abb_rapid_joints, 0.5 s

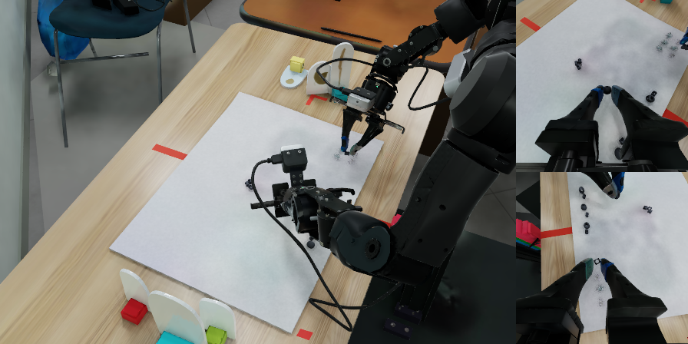R joints 22 52 -67 73 14 36 17, 221 -116 60, 15 74 -66, 98 -20 1, 11. L joints -20 -34 60 73 -31 -15 9, 293 33 50, 43 -63 -64, -82 -57 0, 13. Camera 58 711 870, 28 -63 -73, -91 -40 0
T_ROB_R: MoveAbsJ [22.3,52.5,-67.0,73.1,13.8,36.0,17.4], vmax, fine, tool0;
T_ROB_R: g_MoveTo 10.6;
T_ROB_L: MoveAbsJ [-20.5,-33.6,60.4,72.7,-30.9,-15.1,8.6], vmax, fine, tool0;
T_ROB_L: g_MoveTo 13.4;

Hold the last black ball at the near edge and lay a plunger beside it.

T_ROB_R: MoveAbsJ [22.3,48.9,-69.4,70.1,10.3,35.6,18.6], vmax, fine, tool0;
T_ROB_R: g_MoveTo 0.0;
T_ROB_L: MoveAbsJ [-22.8,-27.1,68.6,73.0,-18.9,-27.5,6.8], vmax, fine, tool0;
T_ROB_L: g_MoveTo 0.0;
